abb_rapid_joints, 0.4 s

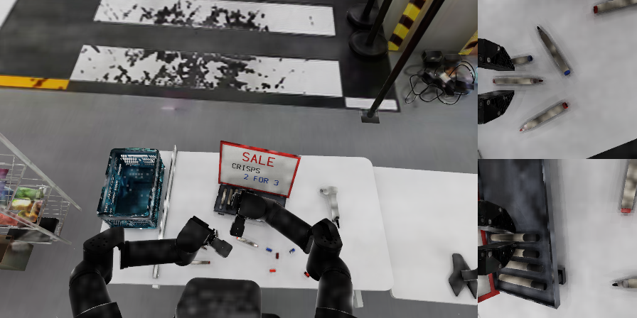R joints -59 -17 83 -60 62 -15 48, 564 -44 52, 43 8 -90, 19 97 18, 12. L joints -57 32 -99 -102 -33 51 -72, 383 126 48, 9 15 -99, -87 49 0, 29. Camera 35 -28 1380, 48 0 -88, 2 -100 2
T_ROB_R: MoveAbsJ [-58.8,-16.6,83.1,-60.3,62.2,-14.9,47.6], vmax, fine, tool0;
T_ROB_R: g_MoveTo 12.0;
T_ROB_L: MoveAbsJ [-57.4,32.4,-98.5,-102.3,-33.1,50.6,-72.2], vmax, fine, tool0;
T_ROB_L: g_MoveTo 28.6;

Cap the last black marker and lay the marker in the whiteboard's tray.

T_ROB_R: MoveAbsJ [-58.7,-23.5,81.6,-73.7,60.7,-14.0,55.0], vmax, fine, tool0;
T_ROB_R: g_MoveTo 25.0;
T_ROB_L: MoveAbsJ [-54.8,30.4,-98.6,-96.7,-32.1,48.2,-68.2], vmax, fine, tool0;
T_ROB_L: g_MoveTo 29.9;
